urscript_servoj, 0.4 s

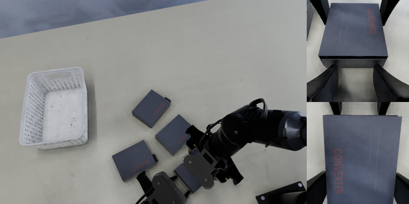R joints 36 91 -33 22 37 -98, 159 -139 25, -7 15 -99, 91 42 0, 74. L joints -79 111 -27 -16 -44 3, 120 -60 13, 35 -73 -59, -90 -43 0, 40. Camera 66 21 620, 45 -12 -88, -25 -97 0
servoj([0.6211, 1.5872, -0.5707, 0.3828, 0.6526, -1.7107]) # right
rq_move(67) # right
servoj([-1.3822, 1.9330, -0.4737, -0.2766, -0.7627, 0.0468]) # left
rq_move(152) # left

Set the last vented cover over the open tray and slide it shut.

servoj([0.6330, 1.5928, -0.5801, 0.4050, 0.6474, -1.7168]) # right
rq_move(32) # right
servoj([-1.3834, 1.9203, -0.4796, -0.2758, -0.7596, 0.0428]) # left
